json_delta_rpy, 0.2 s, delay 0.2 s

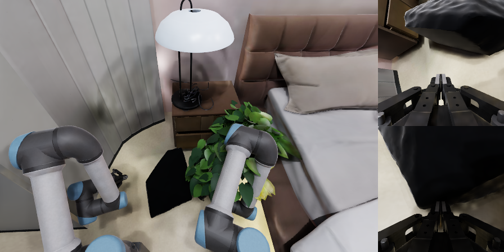R 393 -92 -21, 17 71 -68, 98 -15 9, 1. L 418 336 185, 56 -52 -65, -75 3 -67, 1. Camera -105 -23 1187, 68 -3 -73, -4 -100 0

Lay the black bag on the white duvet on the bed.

{"right": {"position": {"x": -4.6, "y": 10.7, "z": 0.0}, "grip": 0.00}, "left": {"grip": 0.00}}
